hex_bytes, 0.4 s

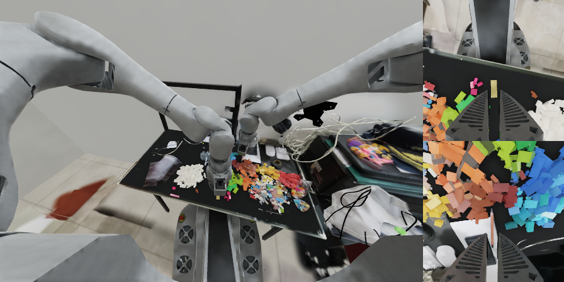R 200 540 508, 16 93 33, -90 0 44, 21. L 26 548 265, 0 100 1, -100 0 2, 22. Base. Camera 597, -1 67 75, 100 1 0

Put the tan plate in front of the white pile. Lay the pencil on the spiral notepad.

8307E787B8127F7814DD281580E89F7F18047C9D04800800800
